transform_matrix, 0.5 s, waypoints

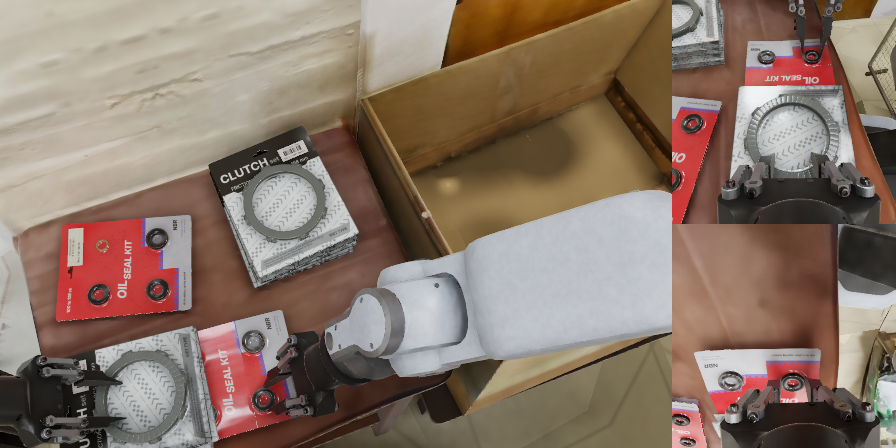R 246 38 38, -8 52 -85, -99 -15 0, 27. L 256 219 48, 6 -58 -82, -99 -14 3, 41. Camera 119 -29 875, 38 -4 -93, -9 -100 0
right matrix: 0.130 -0.989 -0.077 0.246 -0.840 -0.151 0.522 0.038 -0.527 -0.003 -0.850 0.038; gripper: 0.027
left matrix: 0.137 -0.989 0.055 0.256 -0.805 -0.144 -0.576 0.219 0.577 0.034 -0.816 0.048; gripper: 0.041

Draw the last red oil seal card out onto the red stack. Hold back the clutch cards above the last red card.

right matrix: 0.121 -0.990 -0.076 0.256 -0.842 -0.143 0.521 -0.039 -0.526 0.001 -0.850 0.038; gripper: 0.000
left matrix: 0.140 -0.989 0.054 0.256 -0.806 -0.145 -0.573 0.220 0.575 0.037 -0.818 0.046; gripper: 0.043
